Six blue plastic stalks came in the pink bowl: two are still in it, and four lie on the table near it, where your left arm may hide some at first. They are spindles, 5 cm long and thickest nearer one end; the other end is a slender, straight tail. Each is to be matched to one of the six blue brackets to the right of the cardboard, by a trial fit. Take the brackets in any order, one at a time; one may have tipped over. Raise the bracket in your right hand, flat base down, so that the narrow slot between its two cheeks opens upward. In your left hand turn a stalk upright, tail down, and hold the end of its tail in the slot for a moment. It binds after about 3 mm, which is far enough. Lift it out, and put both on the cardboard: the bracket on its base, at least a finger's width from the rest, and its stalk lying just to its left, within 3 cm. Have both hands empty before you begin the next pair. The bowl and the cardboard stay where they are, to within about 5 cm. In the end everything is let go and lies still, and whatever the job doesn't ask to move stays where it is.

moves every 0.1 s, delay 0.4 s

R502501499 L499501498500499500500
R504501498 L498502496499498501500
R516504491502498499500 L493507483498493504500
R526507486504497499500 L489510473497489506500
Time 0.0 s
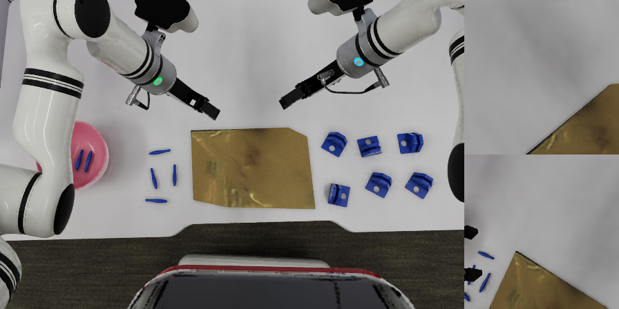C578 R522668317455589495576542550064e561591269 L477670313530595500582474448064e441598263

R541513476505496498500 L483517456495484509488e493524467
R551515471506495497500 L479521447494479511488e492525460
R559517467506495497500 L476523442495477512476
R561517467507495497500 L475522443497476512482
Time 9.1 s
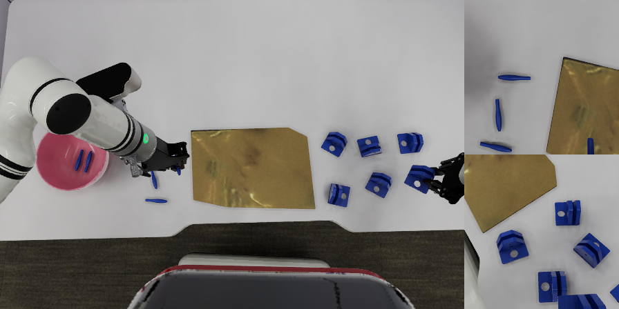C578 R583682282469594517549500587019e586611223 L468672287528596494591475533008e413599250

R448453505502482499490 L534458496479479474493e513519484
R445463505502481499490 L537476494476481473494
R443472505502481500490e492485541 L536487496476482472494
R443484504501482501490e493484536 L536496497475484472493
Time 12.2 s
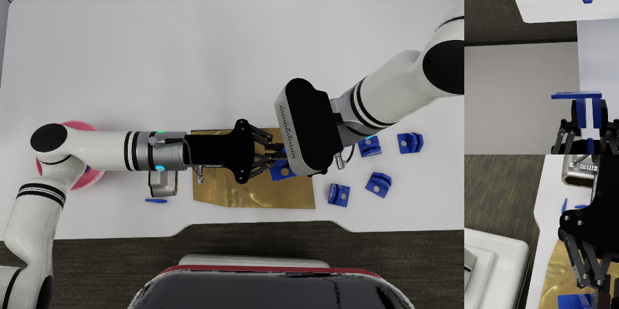C578 R516649285466594492477500597019e576598260 L514634284600501499501500600008e430612237

L500502500
L500502500
L501502500e494497504
L501502500e493497504
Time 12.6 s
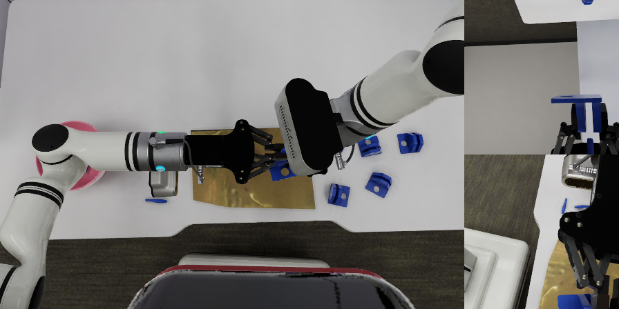C578 R516649285466594492477500597019e576598260 L514635284600501499501500600008e428612237

L498502503
L499502502
L500502500
L500502500
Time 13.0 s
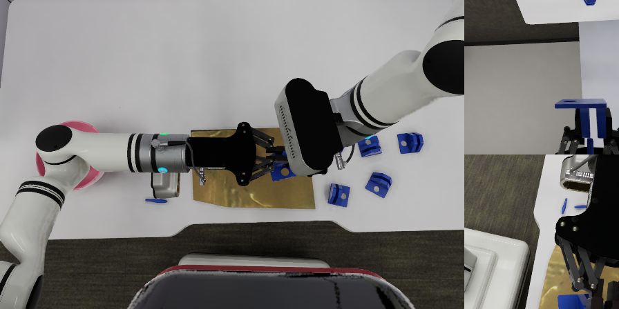C578 R516649285466594492477500597019e576598260 L514636284600501499501500600008e428611238

L501502499
L501502500
L501502500
L501501500e496497504
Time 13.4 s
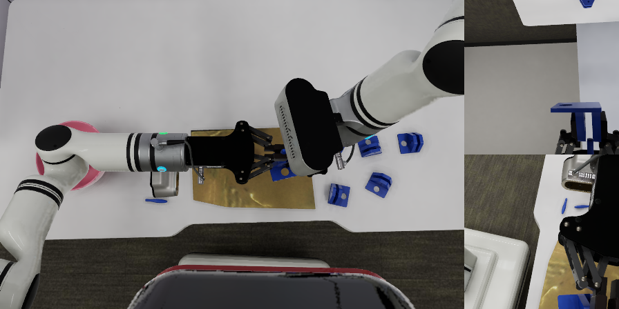C578 R516649285466594492477500597019e576598260 L514637284600501499501500600008e427611239

L501500500e495497504
L500500500
hold
hold
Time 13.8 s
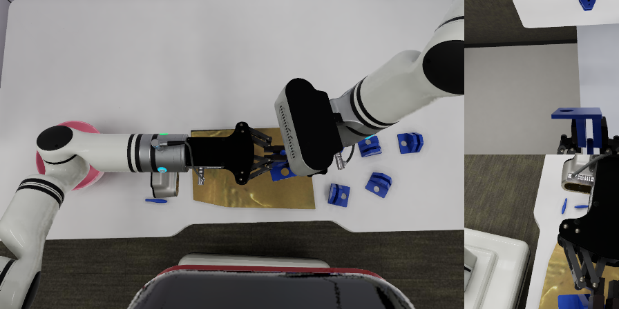C578 R516649285466594492477500597019e576598260 L514638284600501499501500600008e427610240

hold
hold
hold
hold
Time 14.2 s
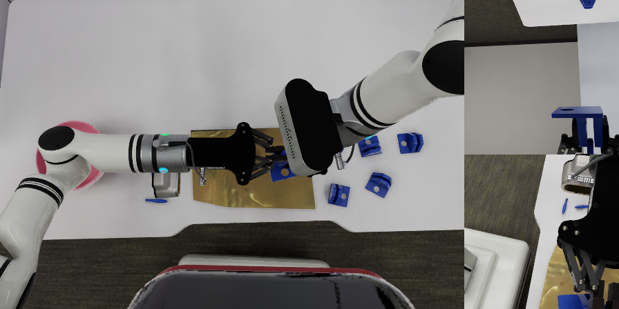C578 R516649285466594492477500597019e576598260 L514638284600501499501499600008e426610240

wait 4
L500500500
L500496500
Re507496502 L500492500
R501500500e508495503 L499490500
L499492501
R505503500 L499497502503502505494
R508506500 L500500502506504508494e486491509
R517515503499503500490 L500502505513508515494e481485520
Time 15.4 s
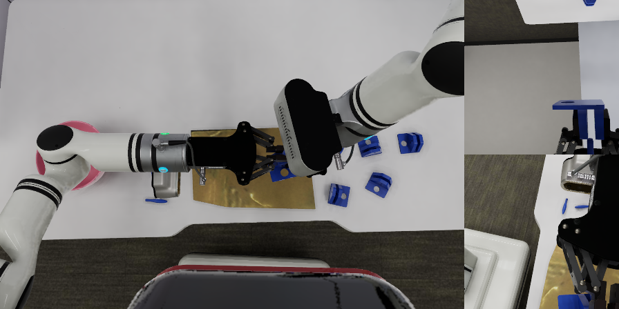C578 R516649285466594492478500597019e577597261 L515636284600501499501500600008e425610239

R524522506499505500490 L499502509518512520494
R532530507499506500490 L500514511526515524494
R534534508499507500490 L501528510529517526494
R534537508499508499490 L501547510531519526494
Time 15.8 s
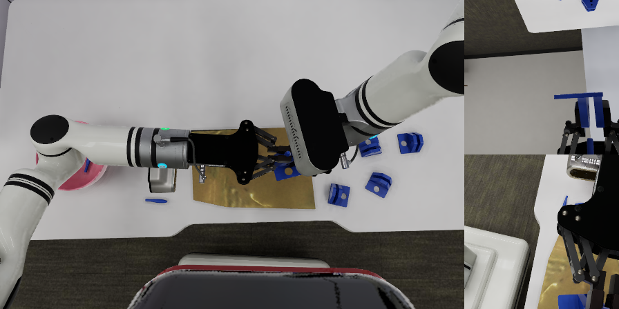C578 R518650286466594493477499597019e579598259 L515636283599509494506495600008e421608241

R531537508499507500490 L501560511533521525494
R524537508499507500490 L502573510533523526494
R518537509499508500490 L505576510533524526494
R508535508499507500490 L506576510533524525494
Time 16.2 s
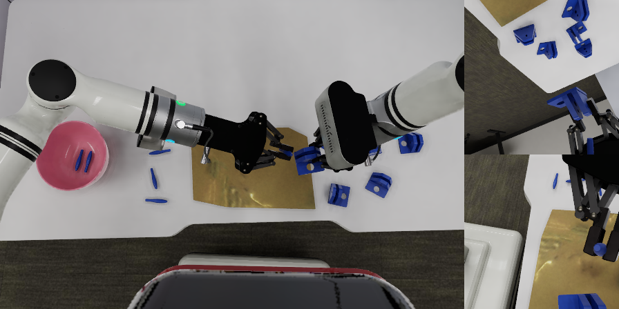C578 R529662289465594495484499599019e585601252 L515645286587546483534468589008e419600253

R502534507499507500490 L507574510532524524494e548509501
R499529507500505501490 L507566507526519520493e548512494
R499524506500504501490 L510558502520515515494
R499514503 L508541501512508508494
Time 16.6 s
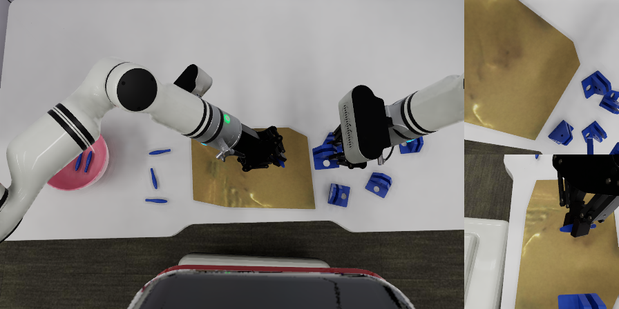C578 R539676293465594498493500600019e587603247 L514676289557581489573455552008e430597261

R498507502 L507527499505504503494
R498502502 L504516500
L504510499
L504504500
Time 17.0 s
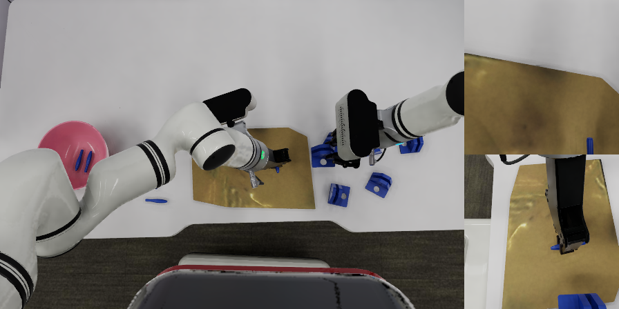C578 R539687296465594500500500600019e585605246 L515703292533594509592466518008e446601260

L503502500e503495505
L502498501500500500514e499494508
L502495502500499500510
L501495502500500499507
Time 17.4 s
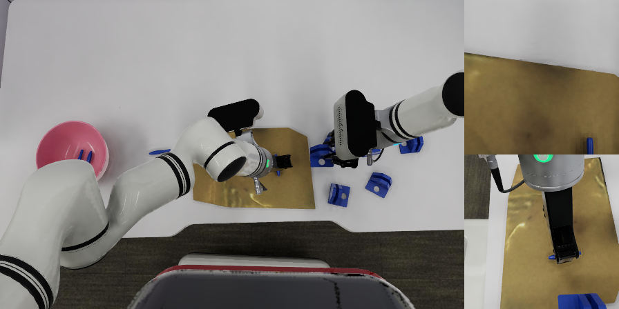C578 R539688296465593500500500600019e584605247 L515710292531594511593467515008e453602258

L499498501
hold
hold
hold
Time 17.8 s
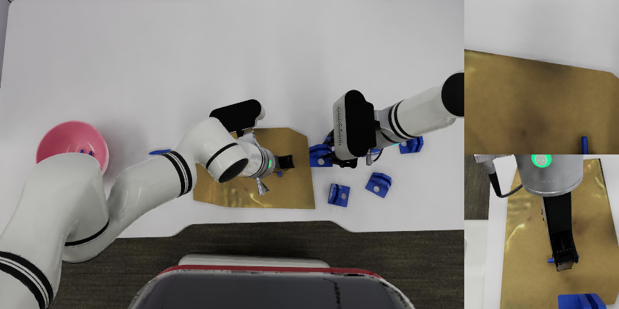C578 R538688296464593500500500600019e584605247 L516709292532594510593467515016e453601259

R499501500 L500497501
R497501500 L499495501
R490501500 L496486500
R482502499 L493478499
R476510499 L485472499499495502500
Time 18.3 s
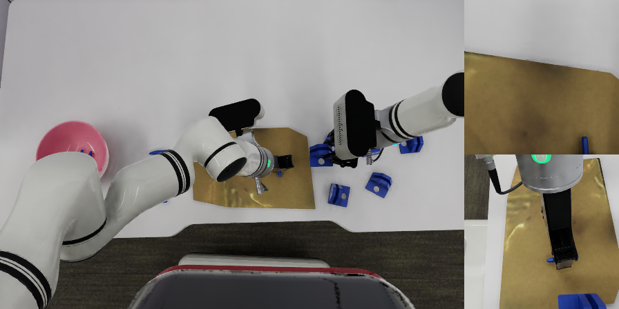C578 R539688296464593500500500600019e584605247 L516709292532594510593467515017e452601260

R475517499 L477471498497490503500e470486514
R479526499 L463479493494482504500e466490508
R484531499 L452486491492475505500
R491529498 L440495486490468506500
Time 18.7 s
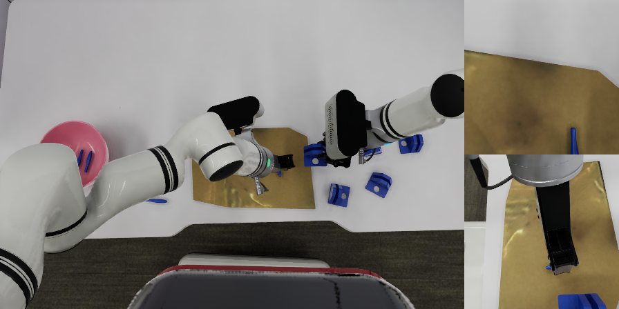C578 R535689297465594500501500600019e582605247 L515702290532594510593467518017e446599262

R494525498 L437499484489465507500
R496518499 L433502481490463508505
R497512499 L435501481491462508505
R497506500e501497505 L436501481492463508505e471510470
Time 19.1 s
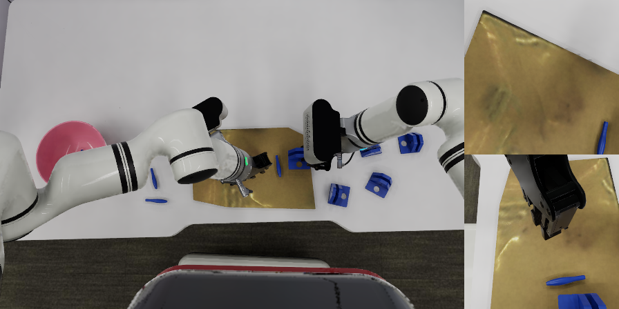C578 R529700297465594500500500600019e575606249 L501694286524597508584475548017e433597263

R497503499e503497504 L439501482494465508500e475510468
R500500503500501500514 L451502482495472507500
R501500502500501500507 L462501486497478506500
R500500500500500500507 L479500495499487503500
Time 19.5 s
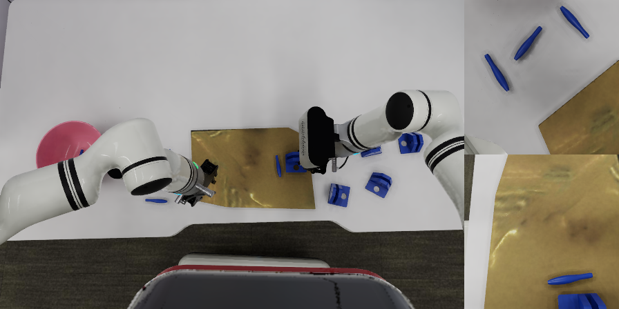C578 R528707296465594500500500600019e572606251 L476694279511599504548491588021e420598256

L489500497499495502500
L497499500
hold
hold
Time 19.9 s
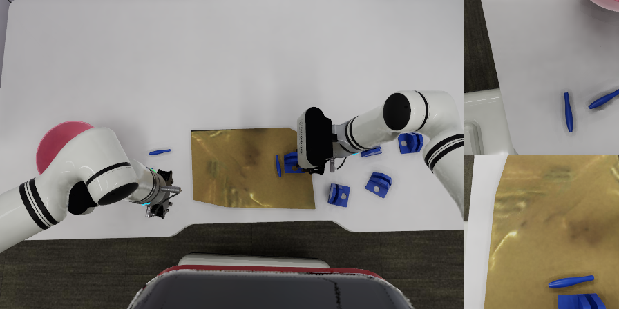C578 R527707296464593500500500600026e572605252 L458694273501600500512500599022e413601247

hold
R501497500
R501495500
R505486499
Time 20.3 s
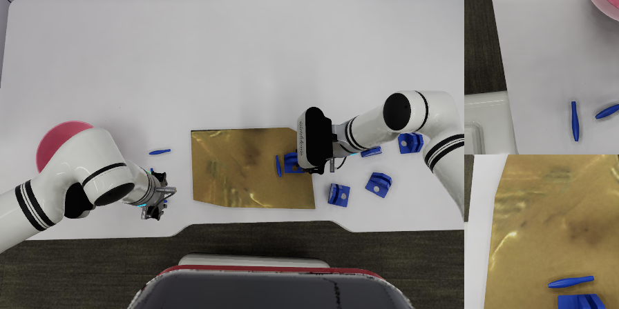C578 R527707296464593500500500600026e572605252 L456694273500600500510500600022e412601246

R507478498
R518475496500504499500
R527477492500507499500
R545487485500511499500
R557494480500514499500e539500460
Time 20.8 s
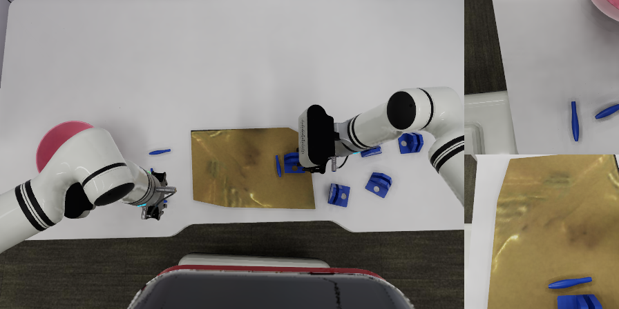C578 R528703296464593500501500600026e575606250 L456694273500600500510500600022e412601246

R568501475499518498508e538497453
R570501475499519499508
R570502475499519500510
R567502474500518500506
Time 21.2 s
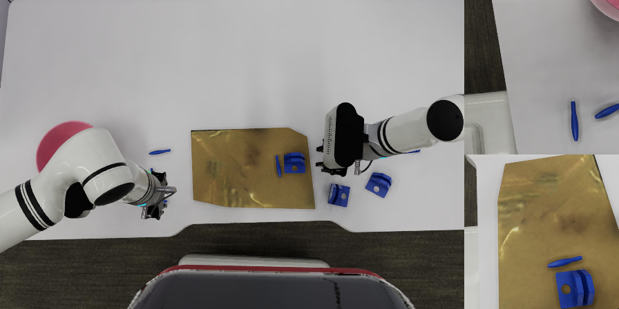C578 R539694293464593505512499599026e586606241 L456694273500600500510500600022e412601246

R555502478500515500505
R543502481499512500500
R524501490499508501500
R513501494500504501500
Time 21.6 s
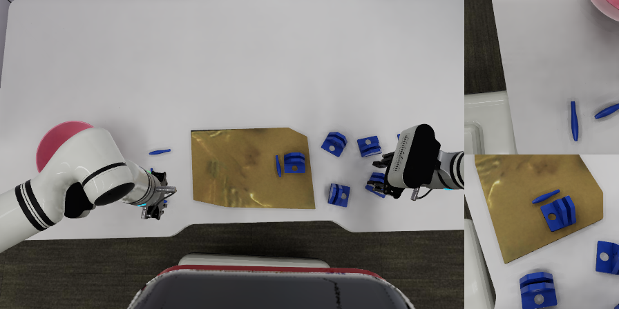C578 R566694284467593514537499593037e599604223 L456694273500600500510500600022e412601246

R503500499
R502500499
hold
hold
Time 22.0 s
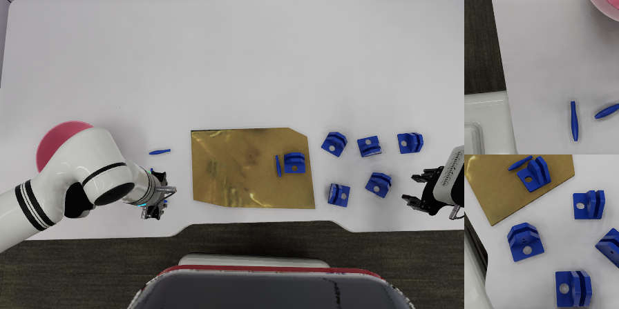C578 R580695278469593518550500587040e602601213 L456694273500600500510500600022e412601246

R498501501 L498502500
R497501502 L496504500500499500500
R490507506 L489512500500498500500
R483513510 L483519500500497500500
R480520511 L484527499
R482524511 L489532498
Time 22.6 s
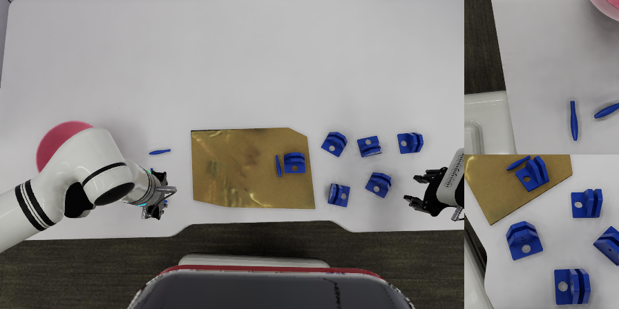C578 R581695278469593519550500586040e602602213 L456695273500600500509500600022e412601246

R485523508 L496529497
R487520507 L500524497
R491513504 L502516498
R493506502 L501509498
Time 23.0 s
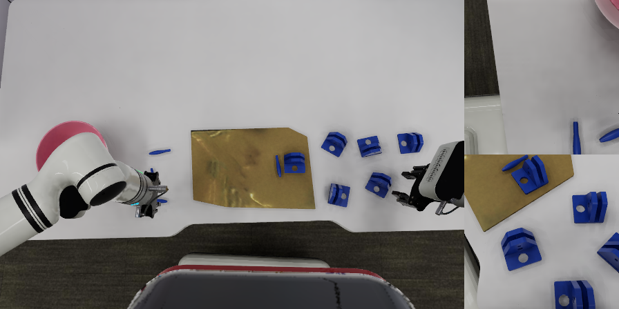C578 R577701281469593518550500586040e599604216 L451703274500600501507499600022e411602243

R496502502500500500473 L501504499500500500489
R498501501500500500473 L500503499500500500489
R498500501500500500470 L501503498500500500481
R498500500500500500482 L500502498500500500487
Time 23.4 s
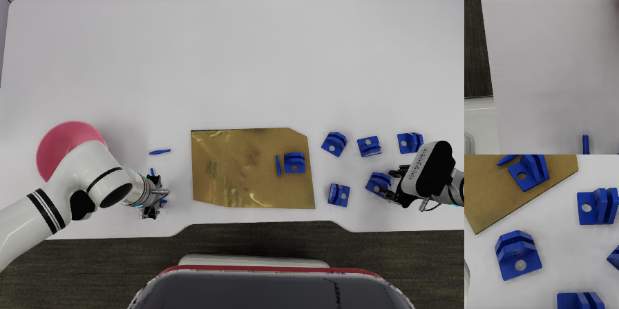C578 R573708283469593519551500586040e595607220 L450711274500600500506500600022e414604243

R498500500500499500482 L500501498500500500494
R498500500500500500482 L500501498499500500494
L500501498499500500493
L500501498e501503496
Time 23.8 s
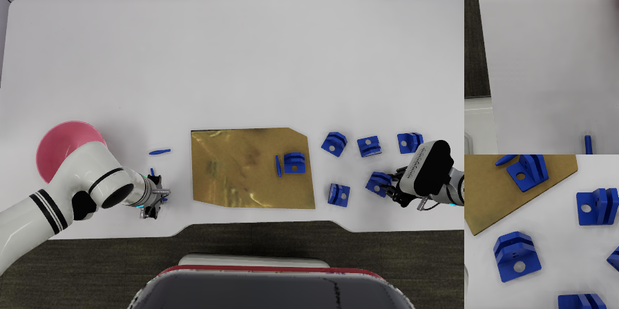C578 R573708283469593519551500586019e595607221 L450712274500600501506499600008e415604242

L500501498e501503495
L500501497
L500501497
L500501497
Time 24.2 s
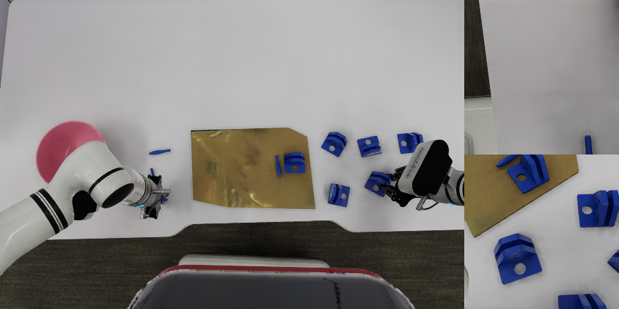C578 R572708283469593519551499586019e595607221 L450712274500600500506500600008e415604242

R500498500 L500499497
R500495500 L500496497
R500484500 L500482499
R502474499 L499469500500500499493
R499459500500497500490 L504451502499500494493
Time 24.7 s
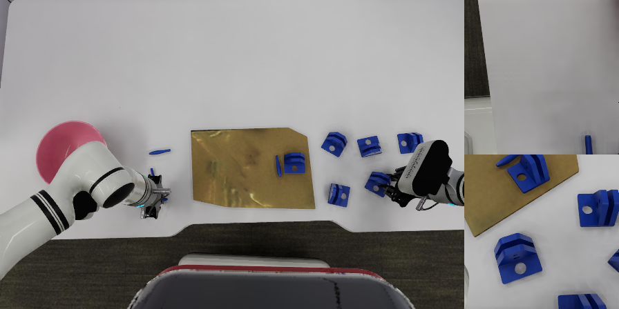C578 R572708283469593519551499586019e595607220 L450712274500600501506499600008e415605242

R497449499500496499490 L509438502497500491493
R486442501500492499490 L520430506496500482493
R476441499500488499490 L530427507495500475493e478482497
R465439503501484499490 L535426507494499470493e483488493
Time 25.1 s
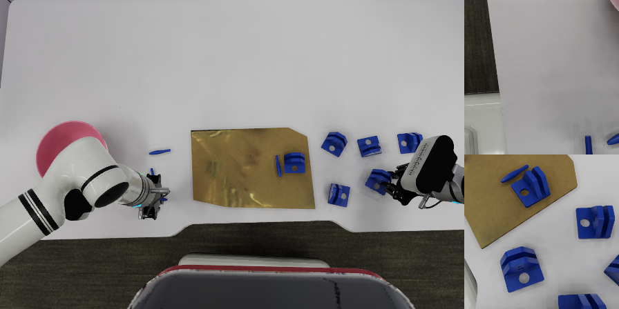C578 R571700283468593518551500586019e597605219 L452702273503600500506500600008e411602242

R459439504501482499490 L540428502493499467493
R455441504501480499490 L543430505495498466493
R454444505502480499490 L543432506496497466493
R454458505502481500490e481492554 L544444506497497465493
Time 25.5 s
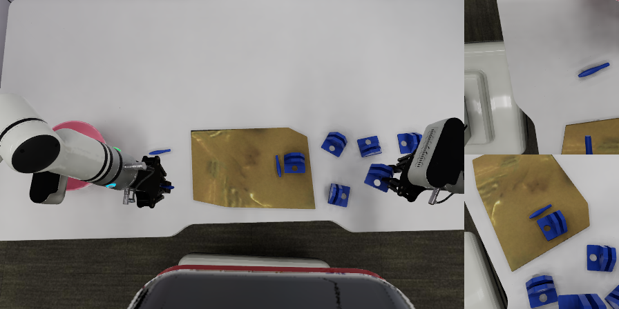C578 R562677283466593514540501591019e603600221 L463673276532594494506505600008e402595242

R453469505501480500490e473493550 L545455507498497465493
R451483502500481500490 L547473507498496465493
R450491503501481500490 L548484508499496464493
R456496503501483500490 L546495507500495467493
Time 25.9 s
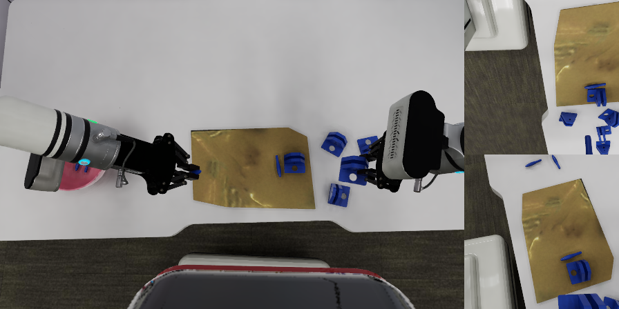C578 R545655283465593505516501599019e602596239 L481645279573568489508507599008e401595239

R460497503501486501490 L546497507501495471493
R471498502500490501490 L538498505501496480493
R481498501500494500490 L531497504501497487493
R491498501 L517497503501498493493
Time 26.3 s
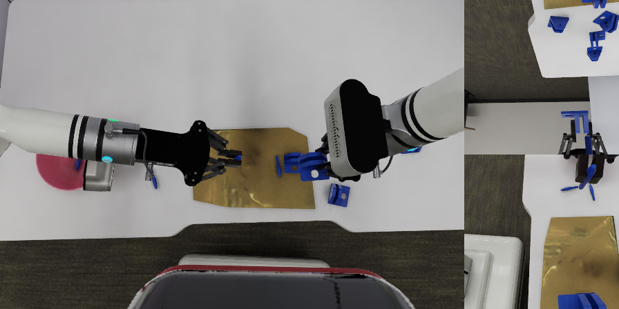C578 R526649284465594496490500600019e592594256 L499636282596526493506503600008e412605236

R496499501 L509498501500499497493
L503498502
L501499502
hold
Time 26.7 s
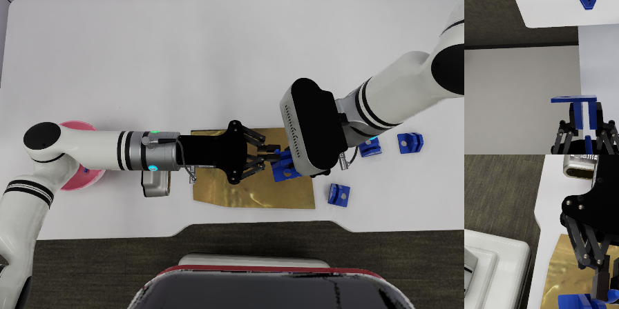C578 R516649285465593492478500598019e584592262 L512636284600502498502500600008e425610238

hold
hold
L500499502
L500501502
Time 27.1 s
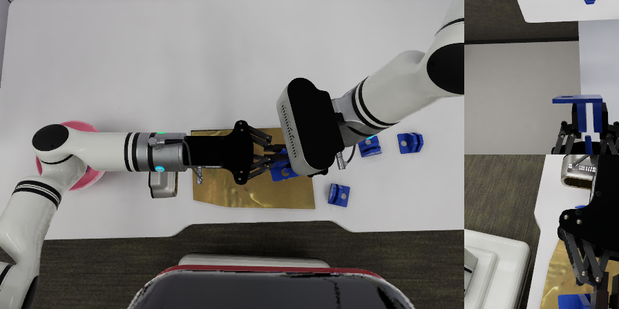C578 R516649285465593492478500598019e583592263 L514635284600500499501501600008e426611238

L500502502
hold
L500500500
L500501500e495498502
L500502500e494497503
L498503502
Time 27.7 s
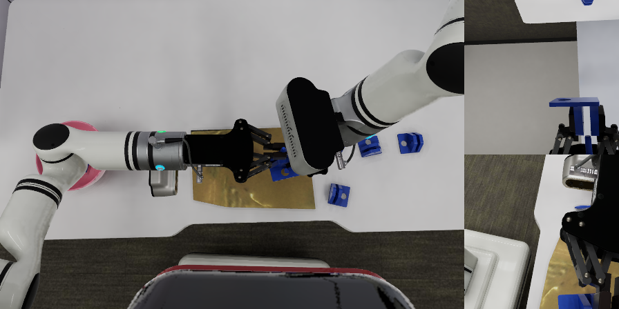C578 R516649285465593492478500598019e583592263 L513636285600500499501500600008e427611239

L498503502
L499503500
L499503500
L500503500
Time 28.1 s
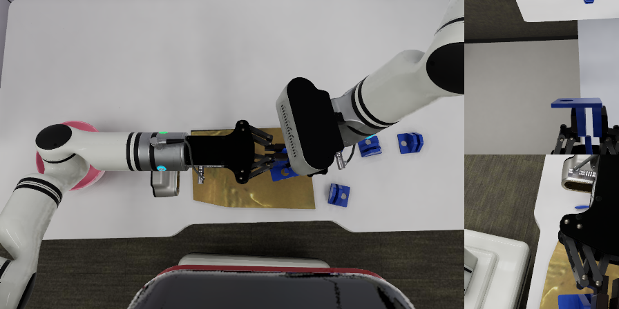C578 R516649285465593492478500597019e583592263 L514636284600500499501500600008e426610240

L500502500
hold
L500501500
hold
